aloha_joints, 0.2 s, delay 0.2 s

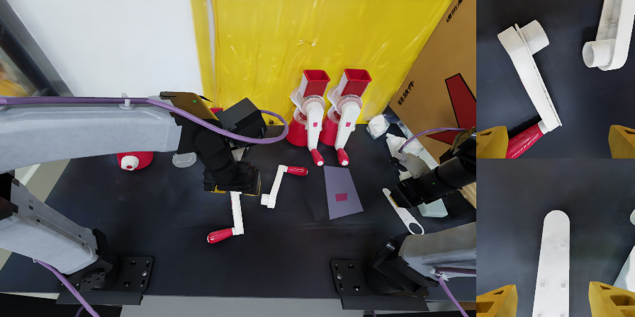R joints -39 80 44 -49 -7 -59, 189 -437 41, 15 4 -99, 35 -94 1, 45. L joints -58 92 70 -53 5 -48, 165 13 114, 6 -27 -96, -20 -95 25, 62. Camera -82 9 553, 61 1 -79, 1 -100 0
[-1.016, 1.599, 1.221, -0.931, 0.090, -0.837, 0.66, -0.680, 1.390, 0.761, -0.851, -0.127, -1.038, 0.48]

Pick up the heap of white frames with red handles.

[-1.000, 1.565, 1.181, -0.851, 0.132, -0.777, 0.67, -0.679, 1.424, 0.728, -0.802, -0.126, -1.021, 0.47]
